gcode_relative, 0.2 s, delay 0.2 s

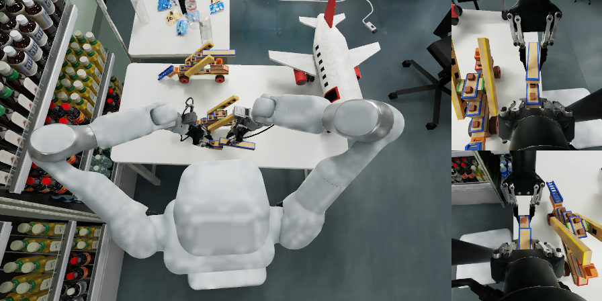R 367 -48 179, -3 46 -89, 99 -12 -10, 31. L 372 18 144, -13 -53 -84, -99 10 9, 31. Camera -27 -25 1216, 32 -1 -95, -6 -100 -1

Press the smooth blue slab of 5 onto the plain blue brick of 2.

T1 G91 G1 X-1.4 Y2.7 Z-1.2 A-0.1 B-0.1 C0.1 S0.0
T2 G91 G1 X0.0 Y0.0 Z0.0 A0.0 B0.0 C0.0 S0.0
